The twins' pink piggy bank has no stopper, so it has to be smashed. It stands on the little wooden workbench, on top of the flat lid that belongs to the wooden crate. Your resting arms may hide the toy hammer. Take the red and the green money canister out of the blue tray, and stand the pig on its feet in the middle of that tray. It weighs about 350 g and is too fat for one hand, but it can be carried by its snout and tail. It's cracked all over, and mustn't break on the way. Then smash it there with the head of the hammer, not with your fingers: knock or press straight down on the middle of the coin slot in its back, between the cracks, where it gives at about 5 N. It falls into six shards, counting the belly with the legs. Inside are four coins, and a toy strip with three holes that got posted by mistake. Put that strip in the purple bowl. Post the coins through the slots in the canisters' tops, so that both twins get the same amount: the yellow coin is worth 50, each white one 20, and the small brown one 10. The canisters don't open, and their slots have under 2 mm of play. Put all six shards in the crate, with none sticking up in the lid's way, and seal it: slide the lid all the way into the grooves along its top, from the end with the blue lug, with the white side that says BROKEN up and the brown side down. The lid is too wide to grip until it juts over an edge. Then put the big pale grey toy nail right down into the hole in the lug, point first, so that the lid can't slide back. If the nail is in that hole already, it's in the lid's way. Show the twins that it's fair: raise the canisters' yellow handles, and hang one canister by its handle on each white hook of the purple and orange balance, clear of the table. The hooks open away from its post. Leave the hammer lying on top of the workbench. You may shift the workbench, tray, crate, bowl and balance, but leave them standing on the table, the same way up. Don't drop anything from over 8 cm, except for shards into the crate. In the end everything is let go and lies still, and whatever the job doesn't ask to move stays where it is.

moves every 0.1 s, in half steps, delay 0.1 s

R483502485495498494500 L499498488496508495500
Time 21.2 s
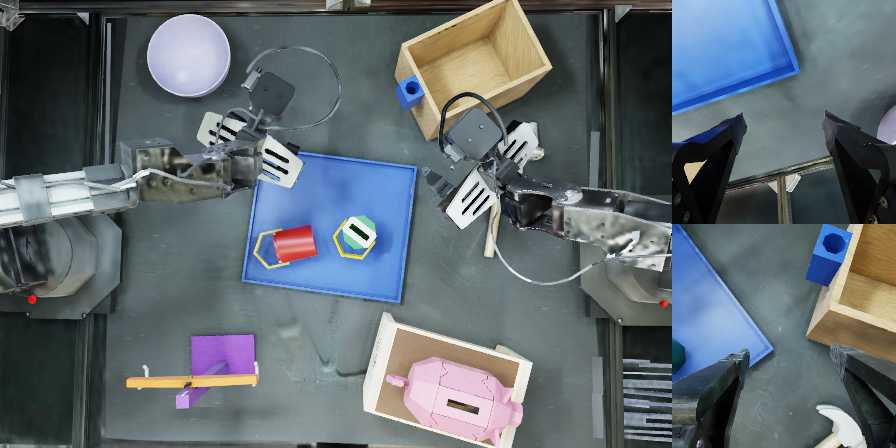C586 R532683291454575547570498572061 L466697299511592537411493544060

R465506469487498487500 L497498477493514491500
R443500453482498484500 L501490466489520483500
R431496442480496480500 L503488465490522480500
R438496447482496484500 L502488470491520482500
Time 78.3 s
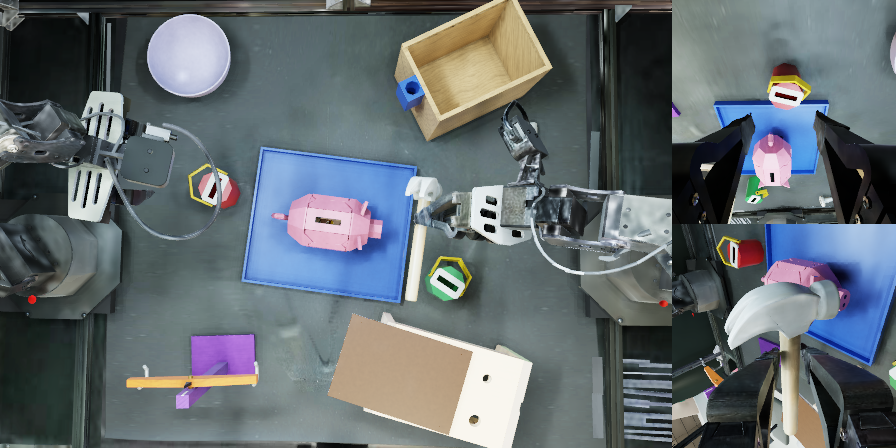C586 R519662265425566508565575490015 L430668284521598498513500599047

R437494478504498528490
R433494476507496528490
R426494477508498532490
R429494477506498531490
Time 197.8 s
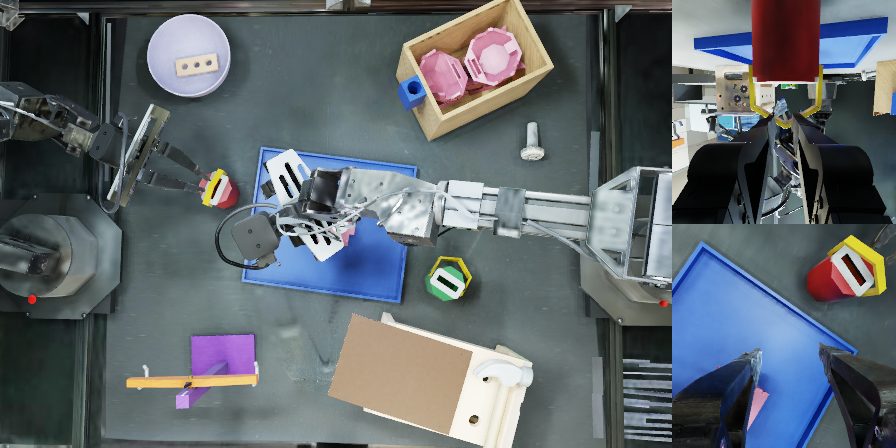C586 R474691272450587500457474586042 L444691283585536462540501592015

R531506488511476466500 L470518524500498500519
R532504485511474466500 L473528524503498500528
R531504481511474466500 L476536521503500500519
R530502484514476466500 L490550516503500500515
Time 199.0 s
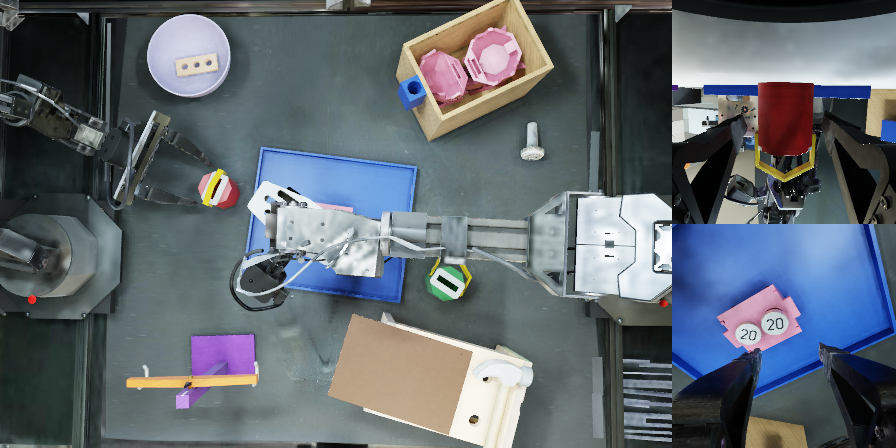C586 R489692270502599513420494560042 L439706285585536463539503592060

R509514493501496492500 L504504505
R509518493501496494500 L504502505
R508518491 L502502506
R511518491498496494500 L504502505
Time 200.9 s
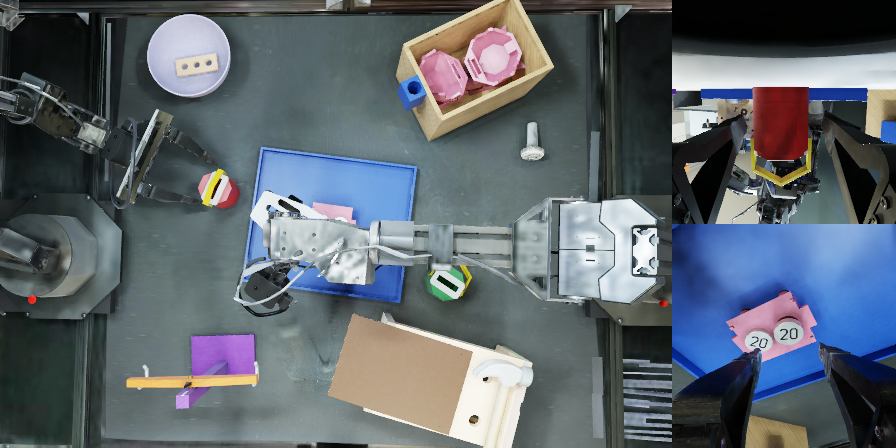C586 R490696269507599514418498557042 L440707286585537463539501592060

R502526499 L524498479
R504524499 L515500483
R506520501 L513500487
R506518501 L513500487
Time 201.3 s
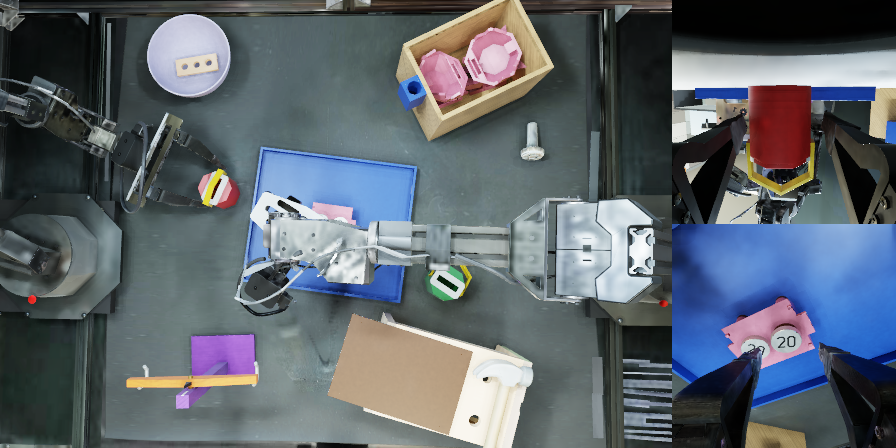C586 R490698269506599514418497557042 L444707285585536463540501592060

R507520499 L514500486
R507520499 L514500486
R506518501 L513500490
R507520499 L512500493
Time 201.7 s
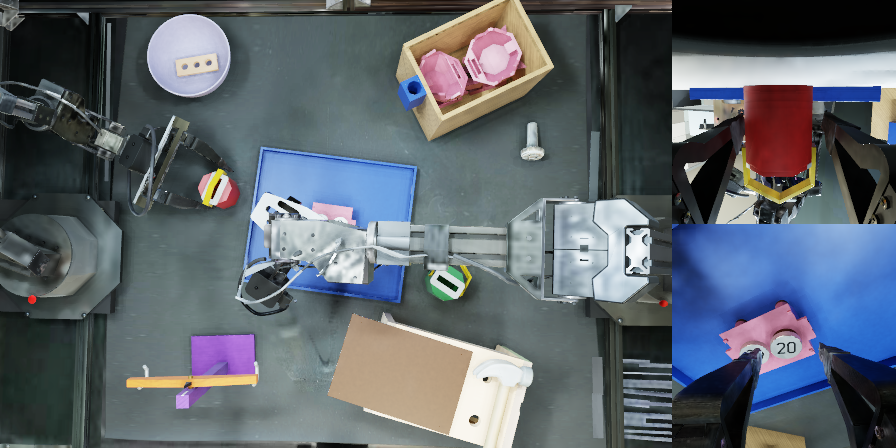C586 R489700269506599514418497557042 L447707283585536463540501592060

R507518499 L508500494
R507514499 L505500496
R507508499
R507508499 L498500497
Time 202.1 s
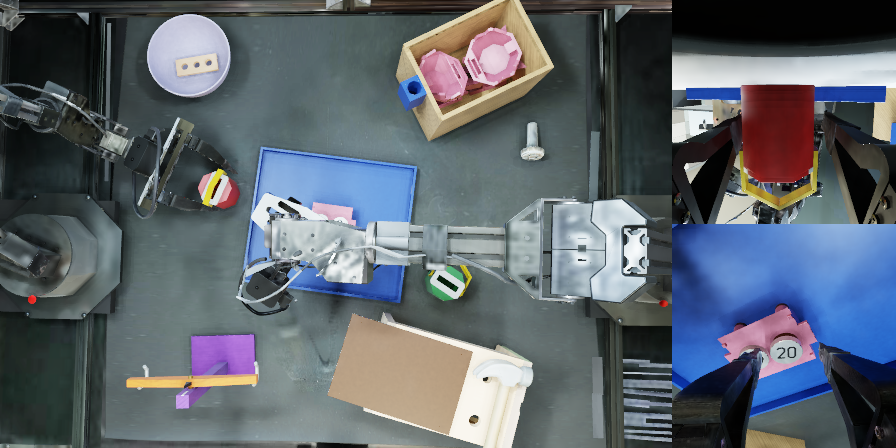C586 R490701269506599514418497557042 L448707283585536463540501592060

R507508499 L498500497
R503502500 L498500494
L498502497
hold
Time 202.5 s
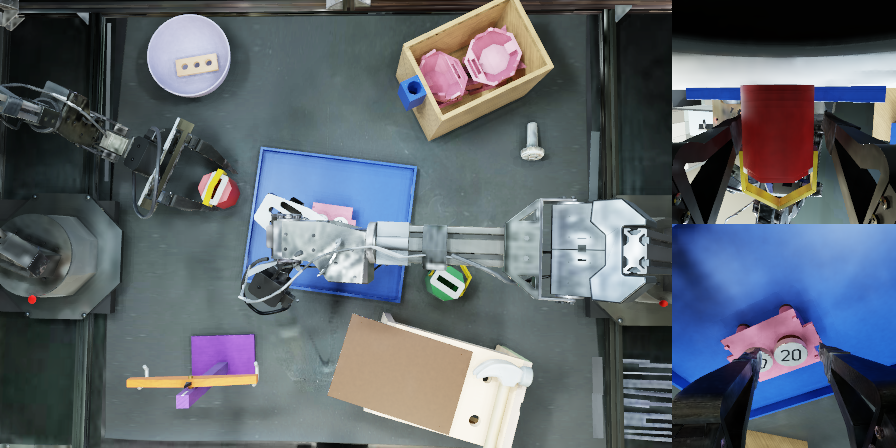C586 R490702269507599514418498557042 L448707283585536463540501592060

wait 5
R501500502501498502479 L500500500502498499482
R500500500501500502479 L500500500502498499482
R498498501501500502488 L500498500502500499489
R500496497 L500500500501500502493
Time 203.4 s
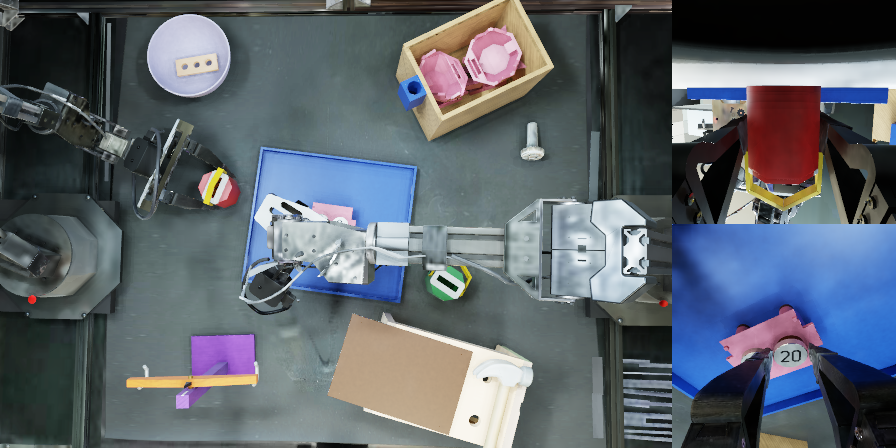C586 R490703269507599514418498557026 L448707282585536463539502592050

L501500502501500502493
L500500503502500499493
R498496501500500503506 L501500502
hold
R500496500
hold
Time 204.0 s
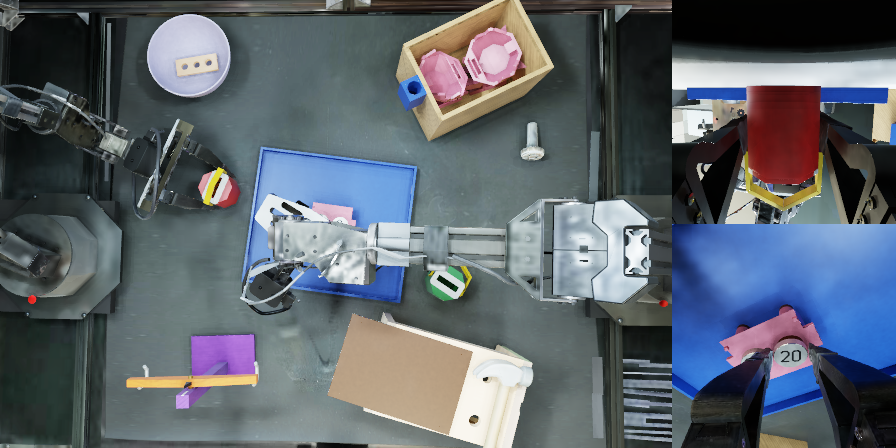C586 R490703269507599515418497557026 L448707282585536463539502592050

hold
hold
R498496501
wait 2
R496474501 L500480500
R492448499499500506500 L499462498500502500490
R509444493487500513500 L491456472503516500490
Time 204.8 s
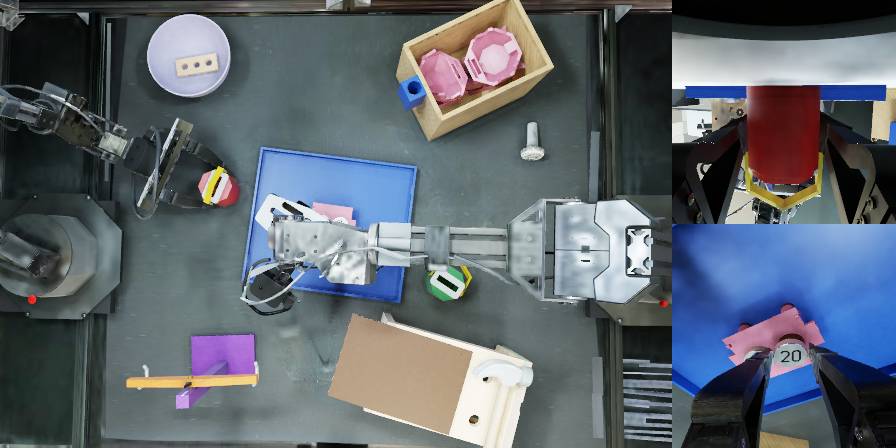C586 R491701269507599514418498557026 L448705283586536463539501592050

R529454488476500519500 L481460446503530500490
R543474484468500520500 L473474427500540500490
R547486491466502522500 L474484419498544501490
R547492491463502521500 L474490419498544501490
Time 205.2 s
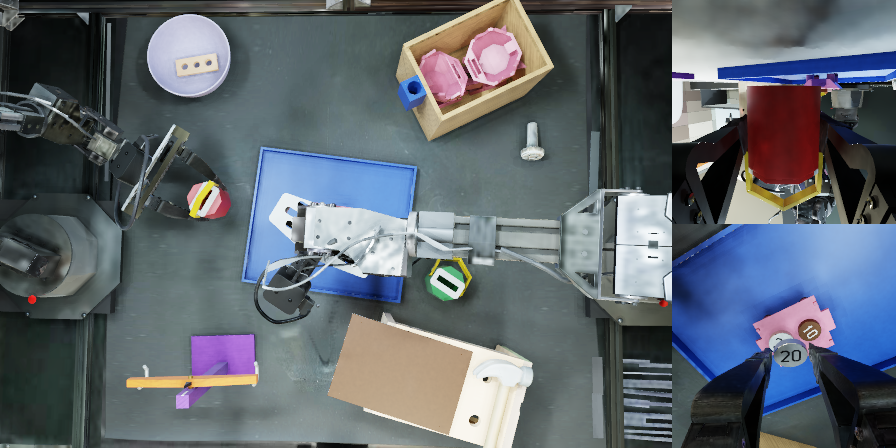C586 R495694264496600500417497556026 L446700275578537450554500584050

R546494487463502521500 L472490420498544501490
R546496484463504521500 L472490420498544501490
R546496484463504521500 L471488418498544501490
R546494484463504521500 L468490418500544503490
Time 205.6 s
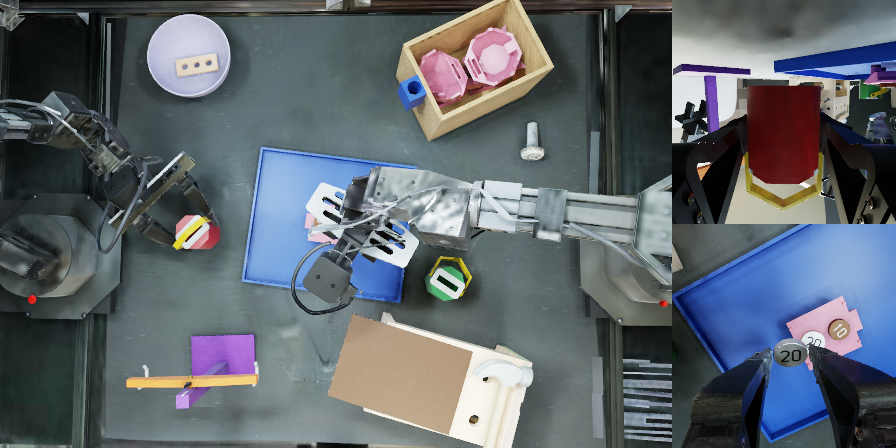C586 R503691261482596479417497556026 L442698262563537431574500567050

R546498484462504520500 L470488420498544501490
R545496483462506520500 L470490420498544501490
R546498484461506518500 L469490422498544501490
R546498484461506518500 L469490422500544503490
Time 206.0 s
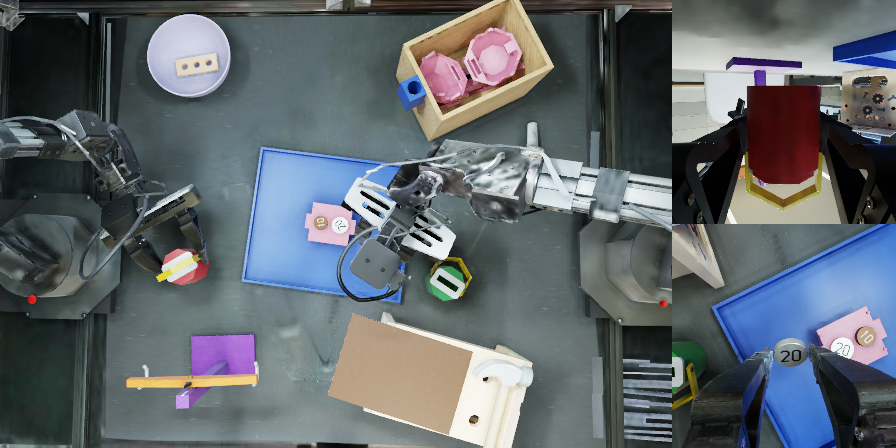C586 R511689257469586459417496556026 L438697249543537417589499546050

R546498484461506518500 L469488422500544503490
R546496481460504517500 L472490425500544500490
R546496481460504517500 L473490427500544500490
R548496483460504517500 L477490429500538500490
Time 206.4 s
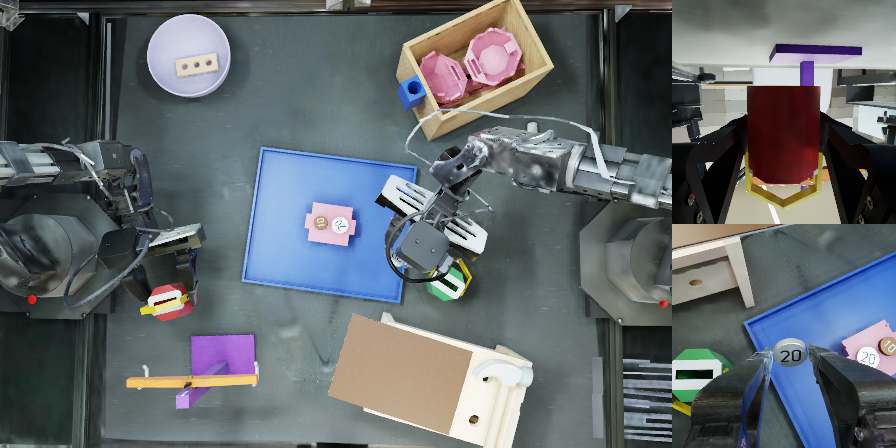C586 R519687253458570442417496556026 L433695235519537409598500521050

R548496483458504518500 L483490430500534500490
R548498483457504516500 L490492442500522500490
R549500482456504515500 L494496454498510501490
R548500480456504515500 L499500470
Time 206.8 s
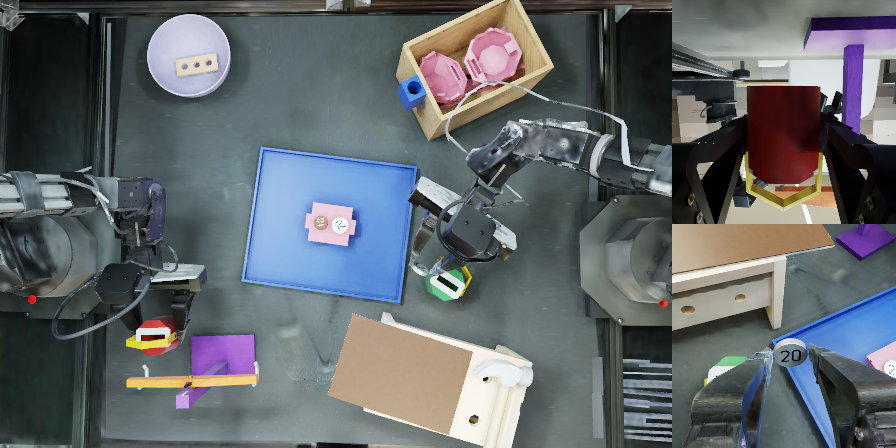C586 R527684249450550429417497556026 L430694224502536407600500502050

R548502483457504513500 L500502477500500503490
R531506491467504506500 L499500486
R529508492471504505500 L498500491
R531512491471502505500
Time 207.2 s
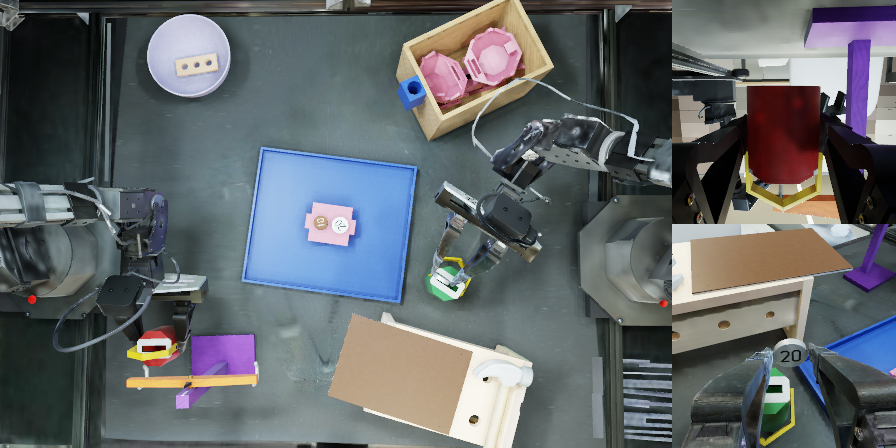C586 R534682245446530422417498556026 L430694220502536407600500502050

R531512491471502505500
R522512495477502500500
R513520497485502497500
R507526499489502496500
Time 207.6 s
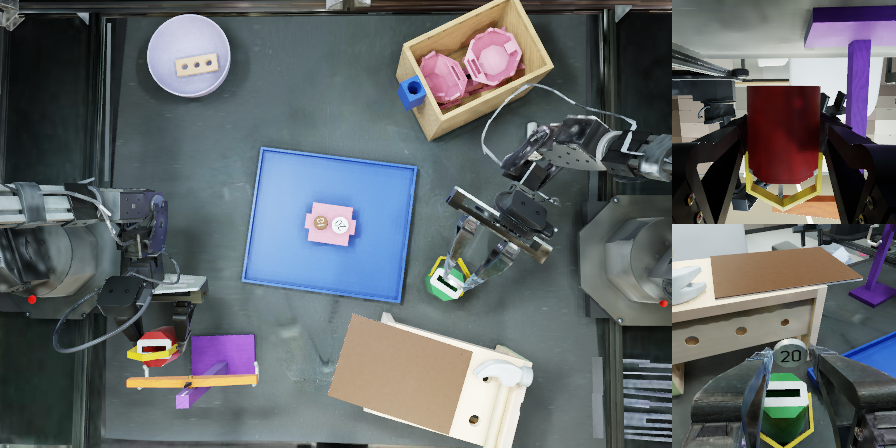C586 R537682244445519419417499556026 L430694220502536407600500502050

R507528499489502496500
R507528499489502496500
R507528499489502493500
R506528501489502493500
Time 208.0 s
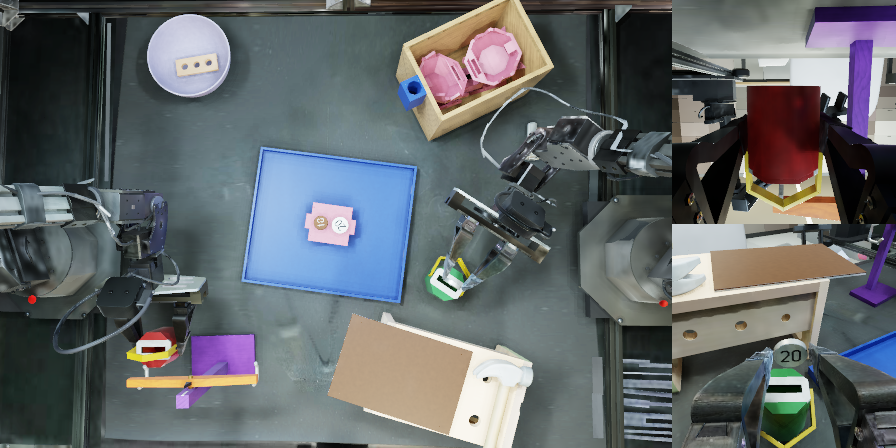C586 R537685244445517419417498556026 L430694220501536407600501502050

R506522501492502493500
R506516501492502493500
R506514501492502493500
R506514501492502493500
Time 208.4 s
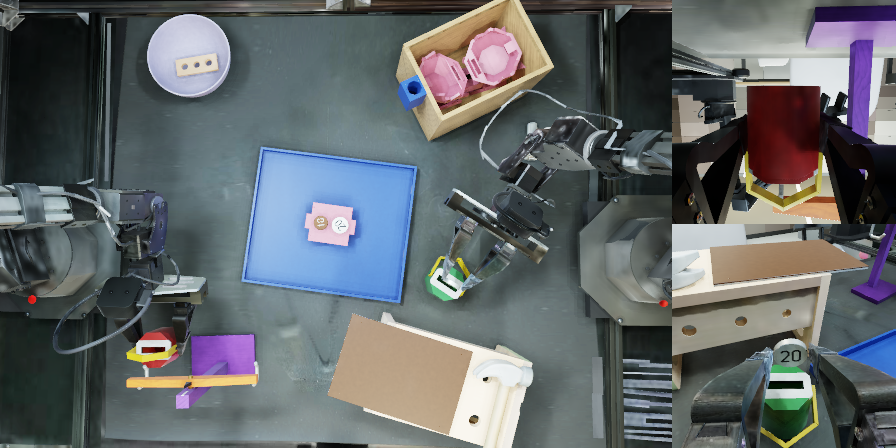C586 R537686243445517418417499556026 L430694220501536407600501502050

R506514501492502493500
R506514501492502493500
R504510502495502497500
R504504499
hold
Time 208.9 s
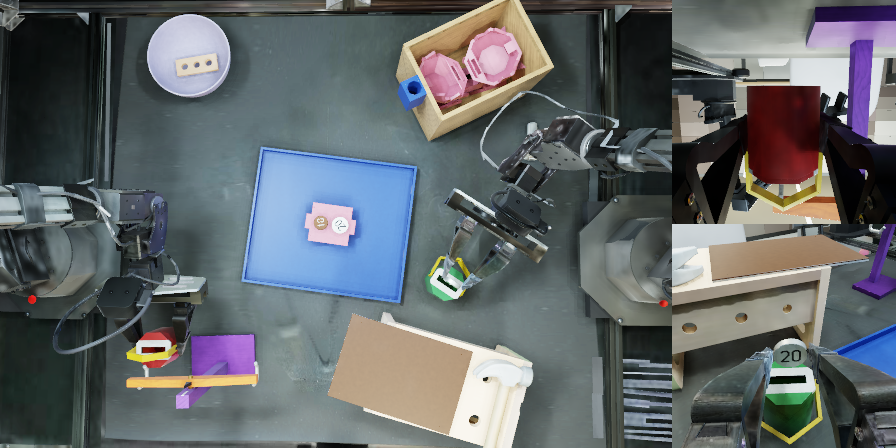C586 R538688244444516419418502557026 L430694220501536407600501502050

hold
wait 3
R500512500 L499500493
R500522497500502500500 L499500483
R500522497 L502500470
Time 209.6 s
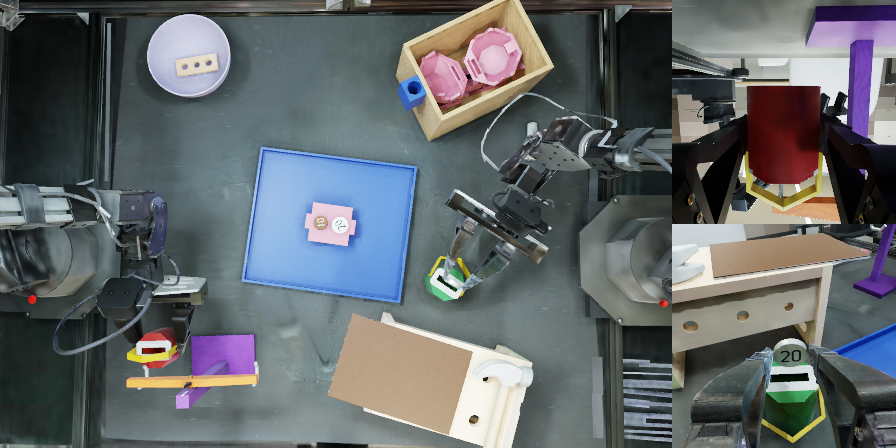C586 R538689243444516419418502557026 L430694219502536407600501502050

R500520497 L500500462
R499516498 L499498463
R500514497 L501498472
R499508498 L501508482500500500490
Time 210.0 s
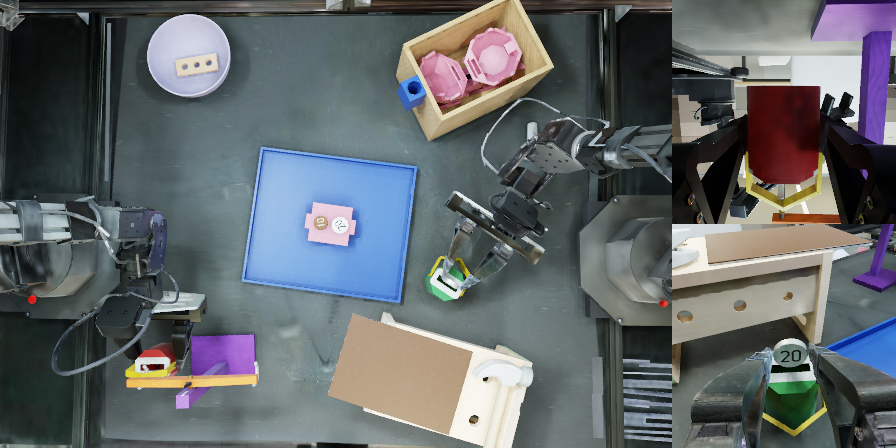C586 R538692243443515419418503558026 L430694213501536407600501502050

L501514489500500503490
L502524496
L500526500
L501522502
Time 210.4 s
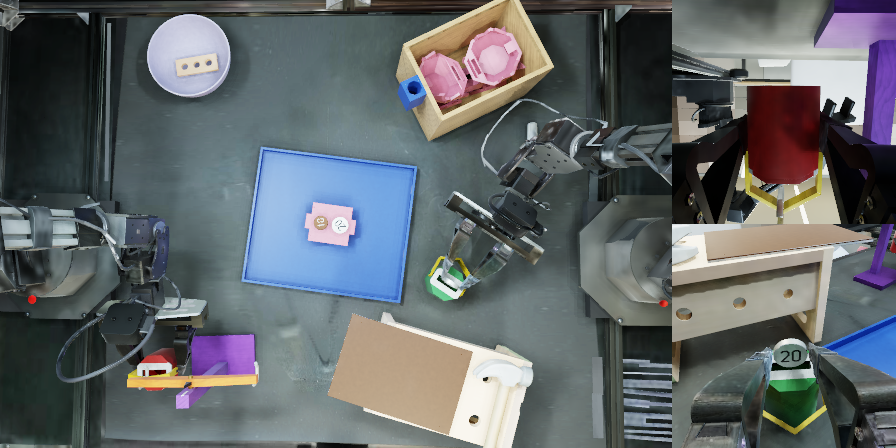C586 R538693243443515419419503558026 L430696211501536407600503502050

L502518503
L505516503
L507518505500498497490
L508516504
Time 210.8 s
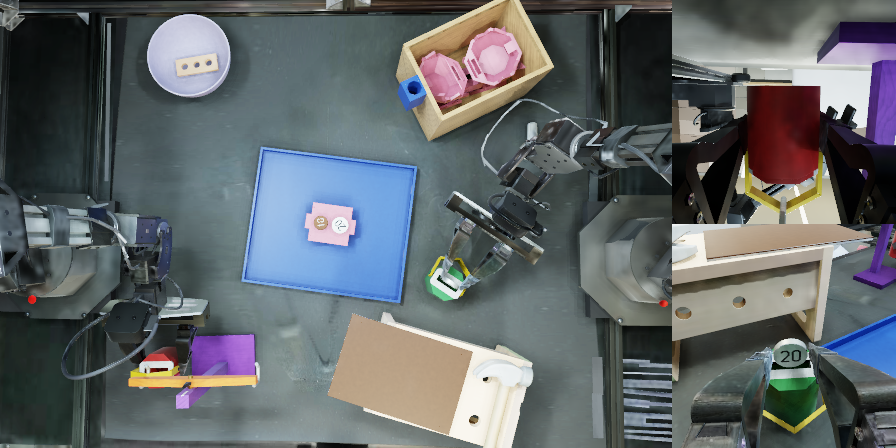C586 R538693243443516419419503558026 L429700211500536407600504501050

L508514504
L504512505500500497490
L504508505
L505504503
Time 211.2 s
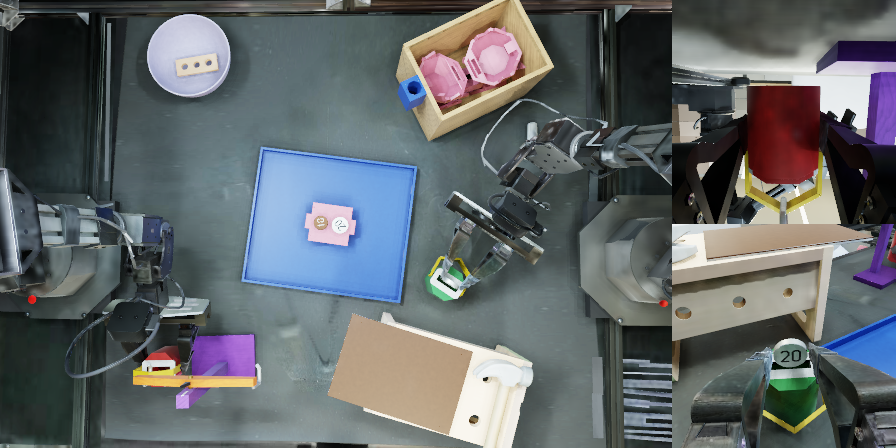C586 R538693243443516419419503558026 L429701211500536407600503502050

L505502503
L505502503
L505502503
L505502503
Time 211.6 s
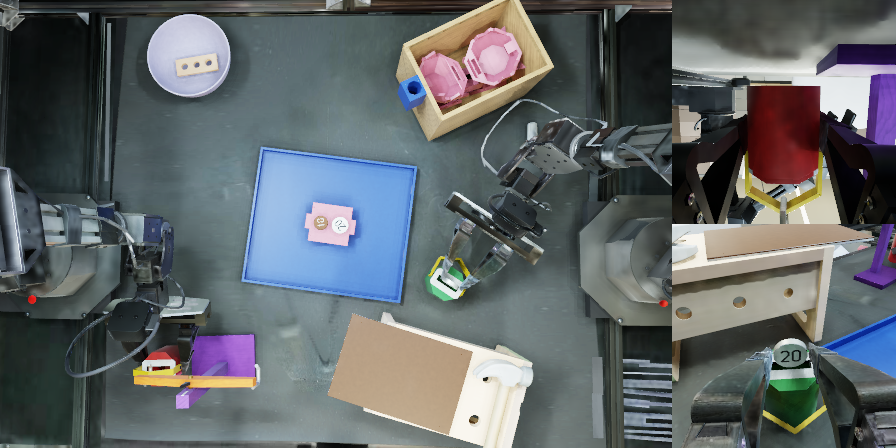C586 R538693243443516419418503558026 L429702211500536407600503501050

hold
hold
hold
hold
